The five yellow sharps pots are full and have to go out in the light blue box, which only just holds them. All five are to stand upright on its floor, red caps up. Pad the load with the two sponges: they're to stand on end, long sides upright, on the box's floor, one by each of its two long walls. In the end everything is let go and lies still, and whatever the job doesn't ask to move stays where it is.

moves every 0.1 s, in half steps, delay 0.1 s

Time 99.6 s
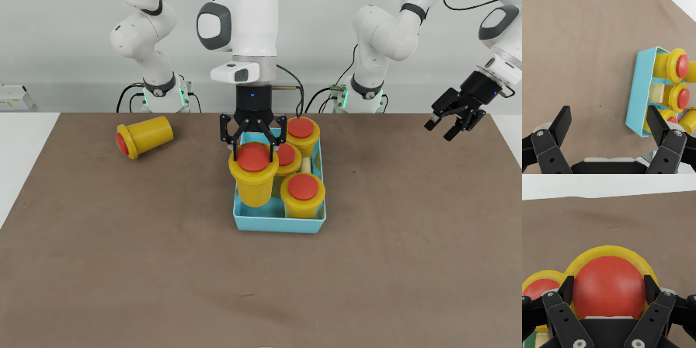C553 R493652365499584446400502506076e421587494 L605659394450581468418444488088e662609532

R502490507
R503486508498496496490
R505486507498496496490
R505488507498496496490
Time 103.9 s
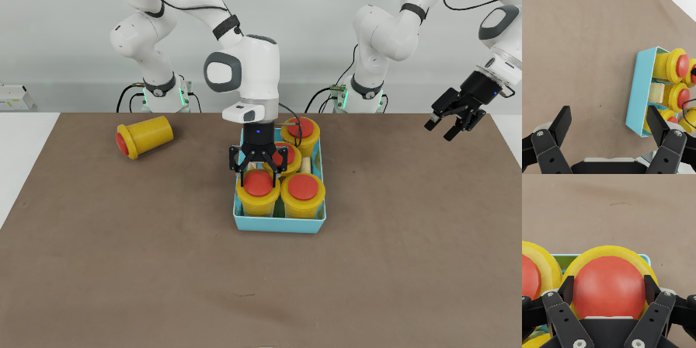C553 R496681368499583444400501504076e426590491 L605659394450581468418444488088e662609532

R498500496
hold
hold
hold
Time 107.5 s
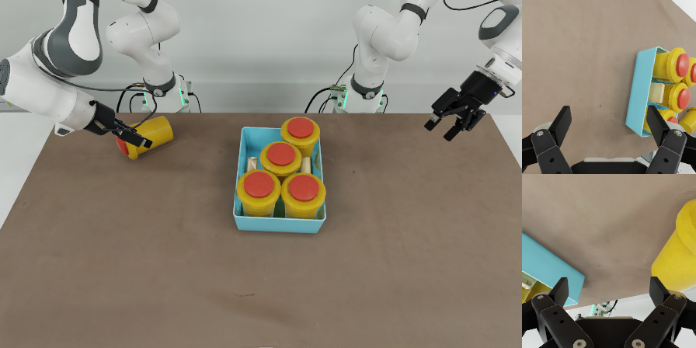C553 R415680409555579528433521571087e393583500 L605659394450581468418444488088e662609532

R382528533552510473500
R383530529545508475500
R399528519534506479500
R416522512524504481500
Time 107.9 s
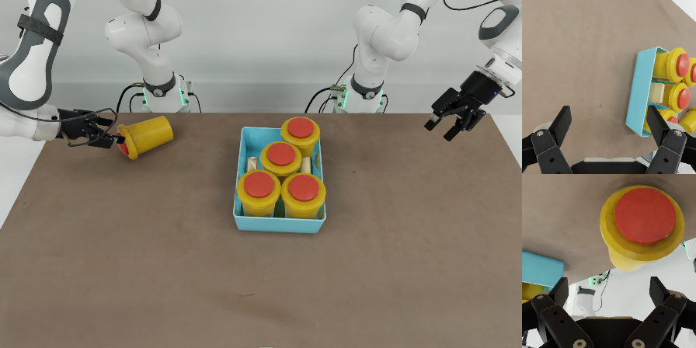C553 R395684420564562545441503580087e397589483 L605659394450581468418444488088e662609532

R445512500511502483500
R467504493503500484500
R488496487496498486500
R499492483492498488500
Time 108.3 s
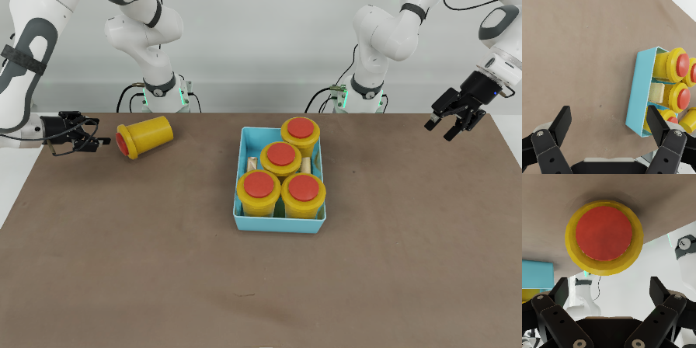C553 R384687423567554551443494582087e397595472 L605659394450581468418444488088e662609532

R504492483490498487500
R506492484489498488500
R507494485490498487500
R507496485490500487500
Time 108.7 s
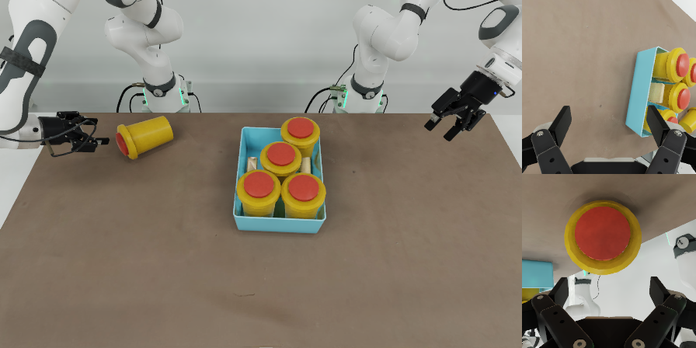C553 R383687423567554551442494581087e397596471 L605659394450581468418444488088e662609532

R507498485491500489500
R505500488494500492500
R504502493
R503500497
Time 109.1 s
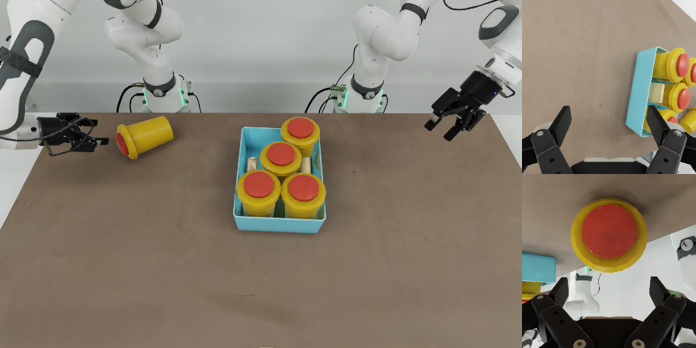C553 R384686421569553550442500581087e397596470 L605659394450581468418444488088e662609532

R501500498
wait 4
R502508501
R503516503
R506538505
R511560509
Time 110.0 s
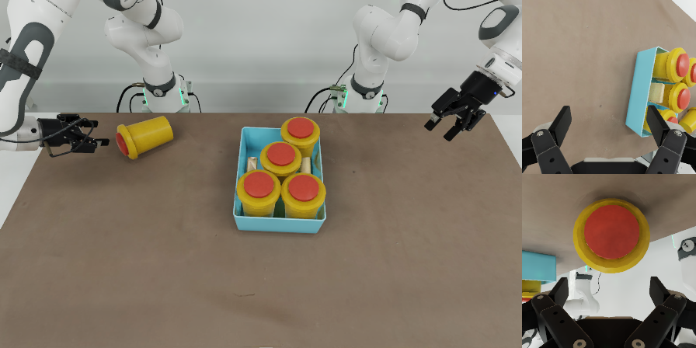C553 R384687421569552550441500581087e397597469 L605659394450581468418444488088e662609532

R515580513
R520590520
R526584525
R528572526
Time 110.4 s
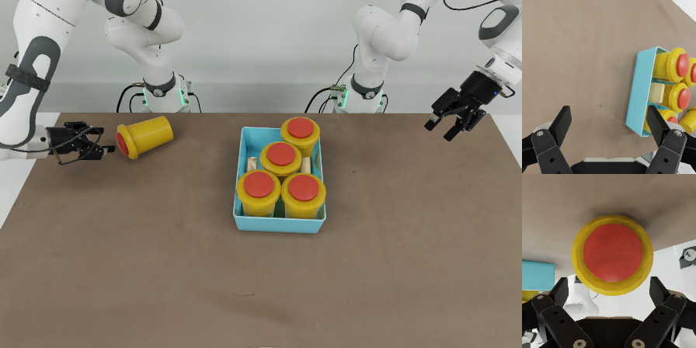C553 R386696422569552551441500581087e397599466 L605659394450581468418444488088e662609532

R530554526
R530540526
R527526521
R524518518
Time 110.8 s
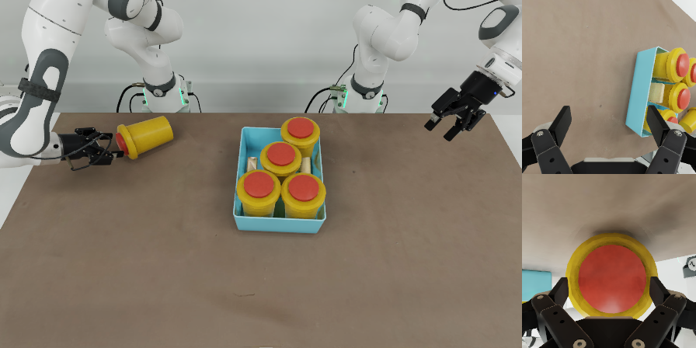C553 R389704424570551551441499581087e398600465 L605659394450581468418444488088e662609532

R520512514
R515508513
R514506512
R512504510
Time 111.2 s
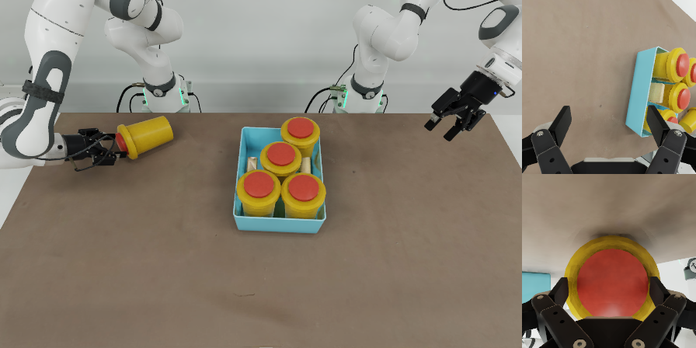C553 R390705425569551551441499581087e399600465 L605659394450581468418444488088e662609532

R512504510
R512504510
R512502510
R511498509
R506496505
